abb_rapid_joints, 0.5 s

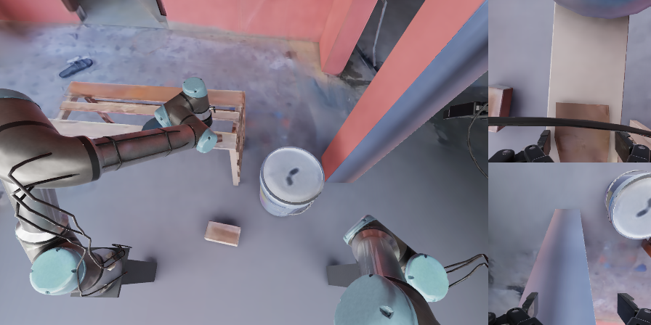R joints 45 -127 110 -96 -71 -41, 377 -565 871, 50 -3 -87, 1 100 -2, 88. L joints 47 -59 95 -126 -90 46, 550 163 472, 0 0 -100, 100 1 0, 74. Camera 2 -10 1339, 44 1 -90, 2 -100 0
T_ROB_R: MoveAbsJ [44.7,-127.0,109.6,-96.0,-70.5,-40.8], vmax, fine, tool0;
T_ROB_R: g_MoveTo 87.6;
T_ROB_L: MoveAbsJ [46.7,-59.2,95.5,-126.2,-90.3,46.2], vmax, fine, tool0;
T_ROB_L: g_MoveTo 74.2;

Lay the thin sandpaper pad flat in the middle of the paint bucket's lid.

T_ROB_L: MoveAbsJ [46.7,-58.8,95.8,-126.8,-90.3,46.2], vmax, fine, tool0;
T_ROB_L: g_MoveTo 74.8;
